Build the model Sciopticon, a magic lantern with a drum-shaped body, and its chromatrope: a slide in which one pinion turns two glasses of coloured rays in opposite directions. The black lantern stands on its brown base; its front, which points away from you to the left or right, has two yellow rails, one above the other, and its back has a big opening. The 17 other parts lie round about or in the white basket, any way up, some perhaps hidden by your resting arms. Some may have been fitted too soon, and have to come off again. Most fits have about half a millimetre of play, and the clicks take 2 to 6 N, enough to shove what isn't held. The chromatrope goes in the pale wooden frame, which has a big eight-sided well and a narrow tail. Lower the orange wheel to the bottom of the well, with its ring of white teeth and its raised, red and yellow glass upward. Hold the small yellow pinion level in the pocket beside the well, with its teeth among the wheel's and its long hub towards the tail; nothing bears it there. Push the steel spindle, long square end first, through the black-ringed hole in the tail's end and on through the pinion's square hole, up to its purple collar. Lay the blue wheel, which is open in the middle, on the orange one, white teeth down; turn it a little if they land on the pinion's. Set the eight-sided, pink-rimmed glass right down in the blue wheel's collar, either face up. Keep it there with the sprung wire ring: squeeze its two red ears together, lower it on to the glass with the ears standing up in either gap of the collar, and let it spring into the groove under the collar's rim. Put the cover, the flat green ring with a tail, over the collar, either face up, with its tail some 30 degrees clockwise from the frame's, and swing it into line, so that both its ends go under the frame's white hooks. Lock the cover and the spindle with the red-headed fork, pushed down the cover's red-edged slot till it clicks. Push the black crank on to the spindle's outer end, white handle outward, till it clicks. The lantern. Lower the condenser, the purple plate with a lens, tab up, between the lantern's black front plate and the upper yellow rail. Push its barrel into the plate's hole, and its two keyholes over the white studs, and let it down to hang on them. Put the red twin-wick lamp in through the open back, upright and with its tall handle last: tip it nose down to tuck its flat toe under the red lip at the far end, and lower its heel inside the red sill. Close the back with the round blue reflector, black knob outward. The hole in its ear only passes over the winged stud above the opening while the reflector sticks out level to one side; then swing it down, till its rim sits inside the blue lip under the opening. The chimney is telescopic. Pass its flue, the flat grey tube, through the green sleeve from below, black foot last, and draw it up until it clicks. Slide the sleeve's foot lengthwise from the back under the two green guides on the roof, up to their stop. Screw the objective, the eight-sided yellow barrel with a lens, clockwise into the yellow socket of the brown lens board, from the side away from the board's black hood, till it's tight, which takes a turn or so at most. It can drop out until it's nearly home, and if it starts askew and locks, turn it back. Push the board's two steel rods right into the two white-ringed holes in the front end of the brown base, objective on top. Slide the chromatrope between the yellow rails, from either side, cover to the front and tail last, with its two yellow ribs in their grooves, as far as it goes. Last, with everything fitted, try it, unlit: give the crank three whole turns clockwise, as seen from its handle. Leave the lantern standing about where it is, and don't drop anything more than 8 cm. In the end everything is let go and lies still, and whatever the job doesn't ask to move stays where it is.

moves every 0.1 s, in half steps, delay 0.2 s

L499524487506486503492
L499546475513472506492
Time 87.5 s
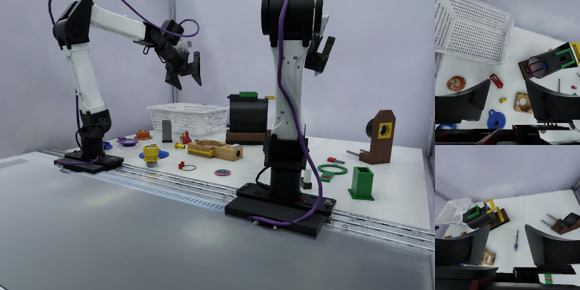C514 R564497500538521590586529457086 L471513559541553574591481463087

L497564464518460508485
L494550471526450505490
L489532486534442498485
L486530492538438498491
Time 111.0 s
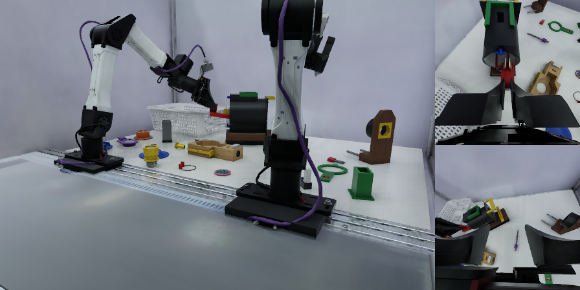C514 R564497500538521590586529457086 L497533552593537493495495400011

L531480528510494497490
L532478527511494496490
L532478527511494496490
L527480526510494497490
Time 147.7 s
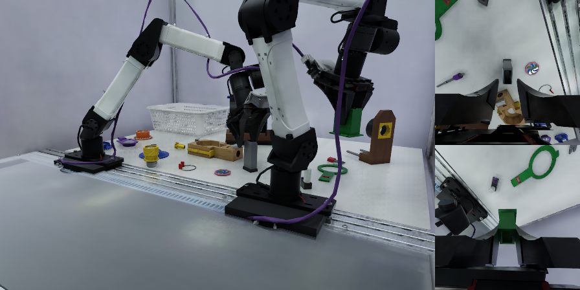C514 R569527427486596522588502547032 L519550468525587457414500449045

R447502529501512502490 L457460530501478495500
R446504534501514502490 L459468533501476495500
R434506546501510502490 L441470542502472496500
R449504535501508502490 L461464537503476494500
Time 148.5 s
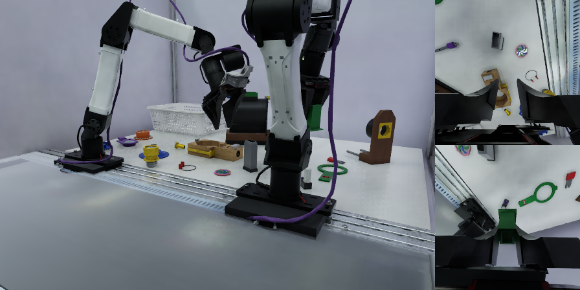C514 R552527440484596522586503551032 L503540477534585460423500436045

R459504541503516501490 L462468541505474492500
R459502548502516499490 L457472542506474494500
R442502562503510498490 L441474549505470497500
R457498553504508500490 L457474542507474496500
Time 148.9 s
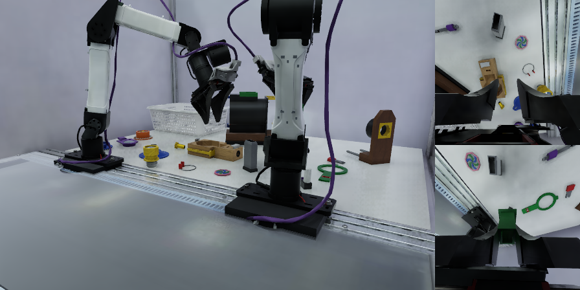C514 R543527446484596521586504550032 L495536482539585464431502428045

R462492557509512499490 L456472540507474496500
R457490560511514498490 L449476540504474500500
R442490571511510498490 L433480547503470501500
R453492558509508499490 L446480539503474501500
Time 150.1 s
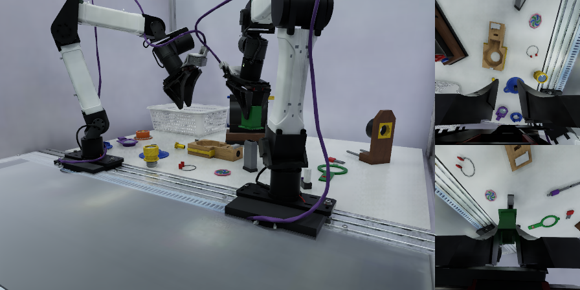C514 R520530464484596521587504549032 L473526500554582482459507409045

R504510511517504501490 L464496514501488506500
R504504514517502501490 L469496511501490506500
R502502515517502501490 L471498510501490506500
R503506512514502501490 L471498510500490504500
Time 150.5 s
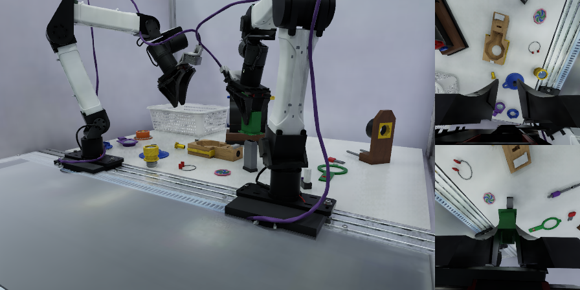C514 R520534464484596524588503548032 L468525503555582485465507407045

R503506510514502501490 L473496509502492503500
R504504511514502501490 L475498508502494503500
R503500510513502502490 L480500502
R504496511512502500490 L484502500
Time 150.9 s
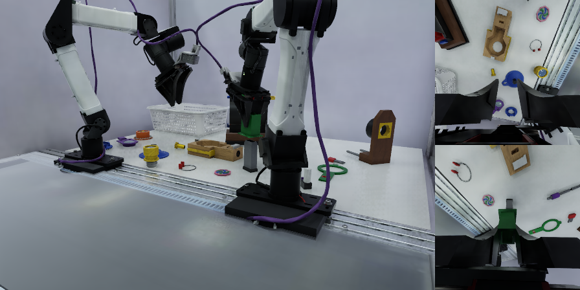C514 R520536465483595526588502547032 L465525505555583488469506405045

R504494511512502500490 L487502498
R503494510510502501490 L489502497
R505494509510502501490 L490502499
R504494507509500499490 L490502499
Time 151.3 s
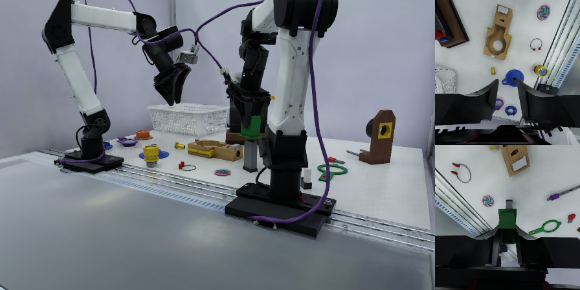C514 R520536465483595527588502547032 L465525506555583488469506405045

R500496504 L490502499
L493502500
L494502501
L498502504
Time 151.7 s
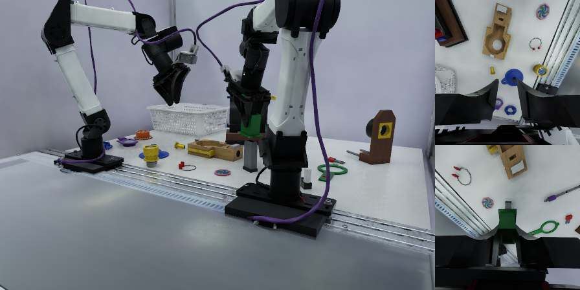C514 R520536466483593531588500547032 L464525505554583488469506405045

hold
hold
hold
hold
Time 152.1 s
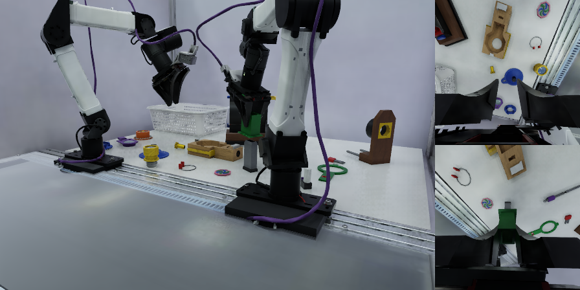C514 R520536466483593532588500547032 L463525505554584488470506405045

hold
R503508498496500500490
R503514498493502500490
R505522497490502499490
R505526497487502498490
R505524497487502498490
R504524500487502498490
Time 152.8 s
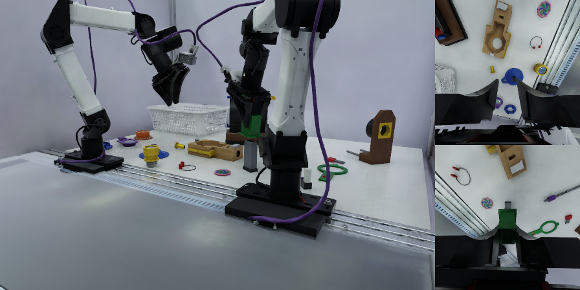C514 R520536466483594531588500547032 L463525505554584489470506405045

R504522500487502498490
R504518500490502499490
R504520502490502499490
R504518502490502499490
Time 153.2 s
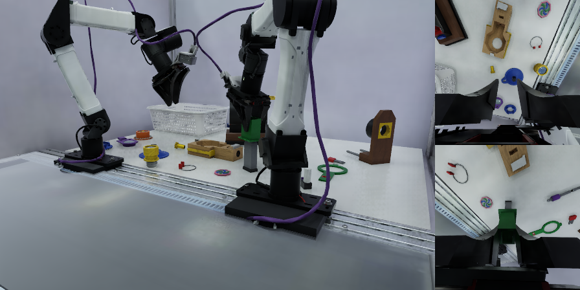C514 R520539466484595527588501547032 L463525505554584489470506405045

R504518502490502499490
R504514502493502500490
R504506502
R502502503
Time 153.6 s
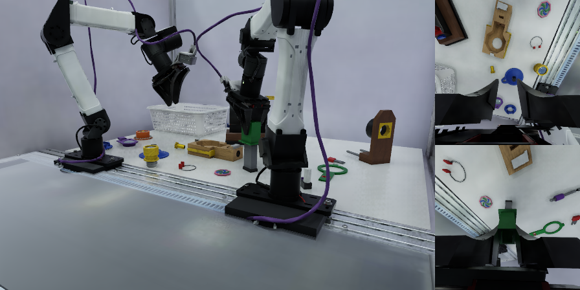C514 R520542466485596523588503547032 L463525505554584489470506405045

R502504503
R502502503
R502502503
R501502502
hold
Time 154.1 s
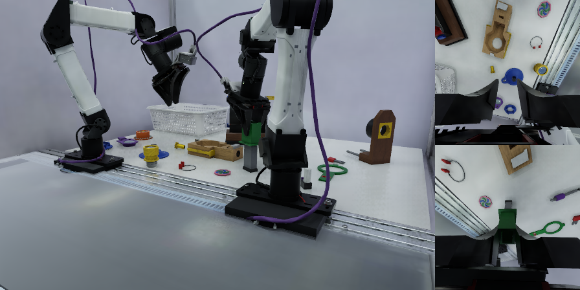C514 R520542466485596522588503546032 L463525505554584489470506405045

R499496503
R499496503
R499496503
R499496503
R499496503
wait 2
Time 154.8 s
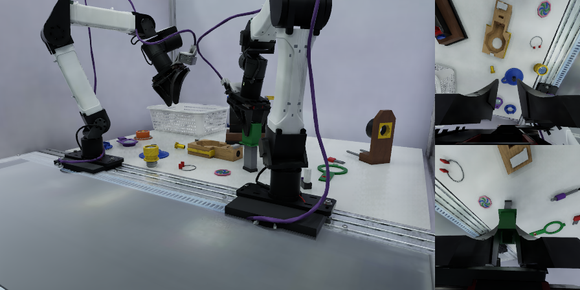C514 R521542466485597521589503546032 L463525505553584489470506405045

hold
R501506497
R501512497
R499516498
R499522498
R501528497
R500532493
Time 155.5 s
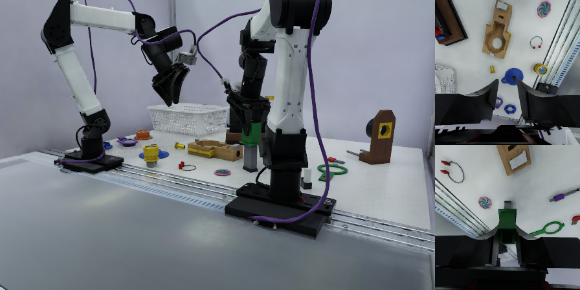C514 R520542467485596522589503546032 L463525505553584489470506405045

R500532493
R500532493
R501530495
R500532493
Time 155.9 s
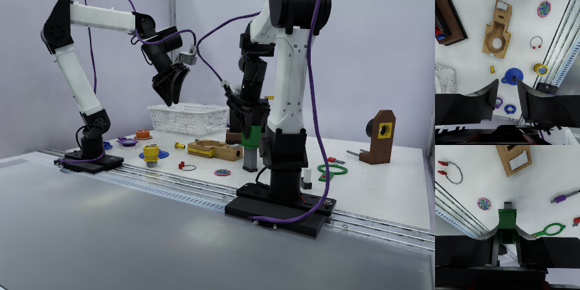C514 R520545467485596522589503546032 L463525505553584489470506405045

R500534493
R500532493
R500532493
R500532493
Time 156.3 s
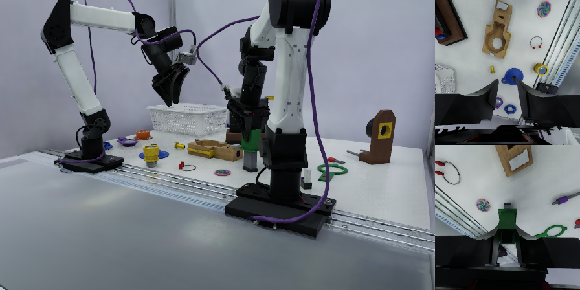C514 R520547467485596522589503546032 L463525505553584489470506405045

R500532493
R500532493
R500532493
R500530493
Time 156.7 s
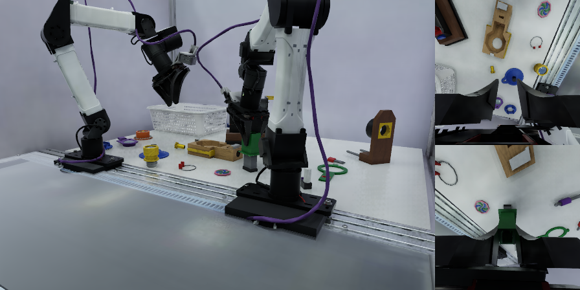C514 R520550467485596522589503546032 L463525505554584489470506405045

R500532493
R500532493
R500532493
R500532493
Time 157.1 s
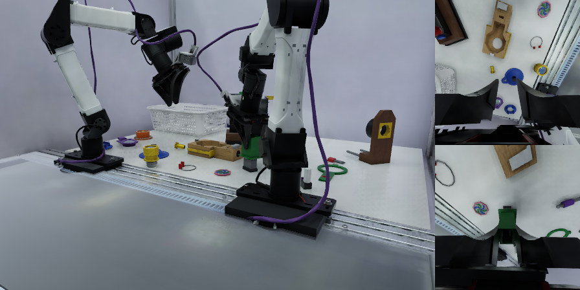C514 R520552467485596522589503546032 L463525505554584489470506405045

R500532493
R501530490
R501532490499500498490
R499532491
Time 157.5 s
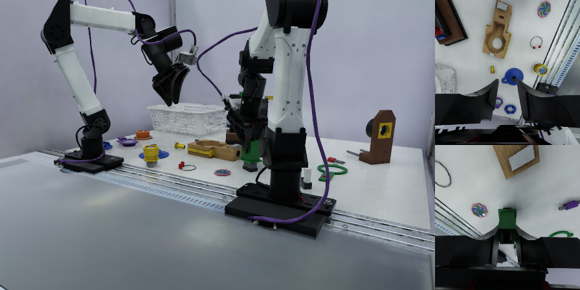C514 R520555467485596522589503546032 L463525505554584489470506405045

R500530493
R499532491
R499530491
R499530491
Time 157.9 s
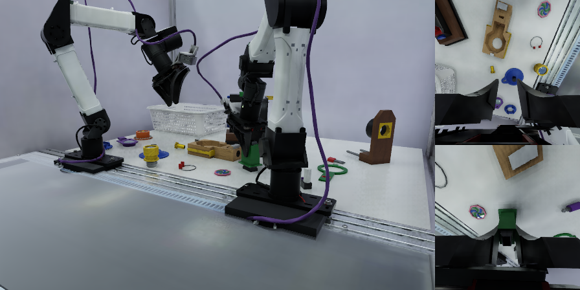C514 R520558467485596522589503546032 L463525505554584489470506405045

R499524491
R499520491
R500516488
R500516488
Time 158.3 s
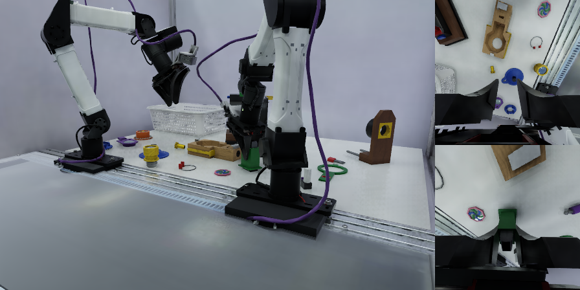C514 R520560467485596522589503546032 L463525505554584489470506405045

R499516487
R499514487
R500512488
R500506493
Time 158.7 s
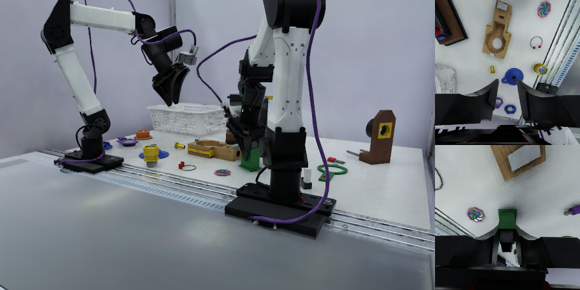C514 R520561467485596523589503546032 L463525505554584489470506405045

R501502497
hold
hold
R501500497500500500517
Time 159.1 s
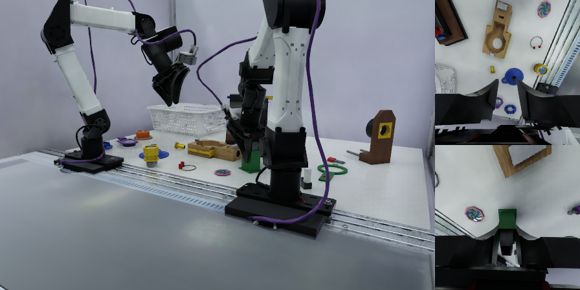C514 R521562466486596522589503546032 L463525505554584489470506405045

R501500497500500500517
R501500497500500500517
hold
hold
hold
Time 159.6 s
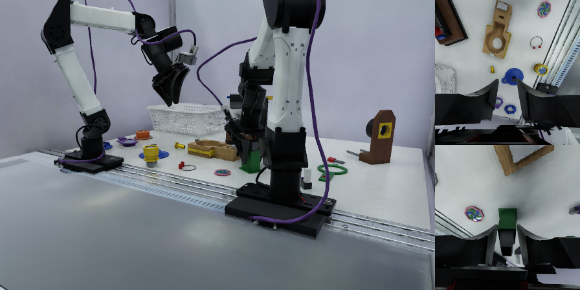C514 R521562466486597522589503546048 L463525505554584489470506405045

hold
R499488503513500506500
R499480505524500514500
R497470506534500517508
R495462515540498520508
R492456521537496520507
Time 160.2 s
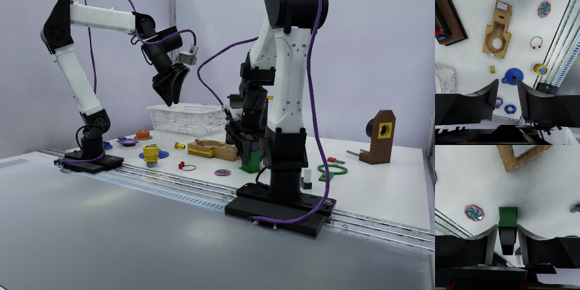C514 R521562464485595526589502545049 L463525505554584489470506405045

R489456521529494518500
R488452519519494512500
R489450516512494509500
R490460511506494506500
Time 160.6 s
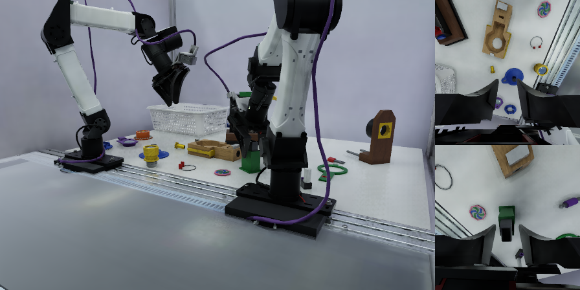C514 R521557465479589540590501544057 L463525505554584489470506405045

R493466511505494504500
R493474509505494504500
R494480506505494504500
R493480509505494504500
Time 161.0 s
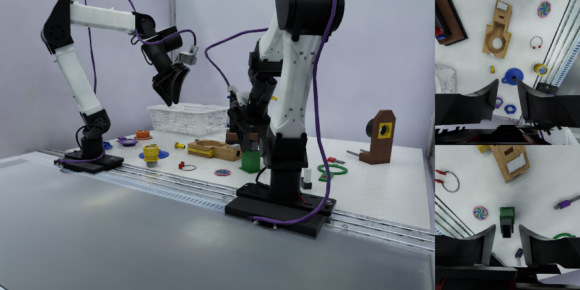C514 R521553466477588543590502544057 L463525505554584489470506405045

R493480509505494504500
R493482509504496502500
R497486506
R498494504
